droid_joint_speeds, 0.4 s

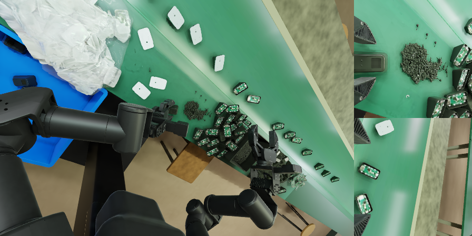R joints 3 -20 -20 -140 -2 76 38, 483 -328 222, 80 23 -56, 28 -96 1, 108. L joints -16 37 -56 -129 39 64 11, 291 -34 24, 32 -54 -78, -86 -51 0, 59. Camera 350 312 714, -9 -50 -86, 60 -72 35

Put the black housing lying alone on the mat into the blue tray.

[0.00, 0.00, 0.00, 0.00, 0.00, 0.00, 0.00, 0.00, 0.00, -0.01, 0.03, -0.04, 0.04, 0.06, 0.02, 1.00]
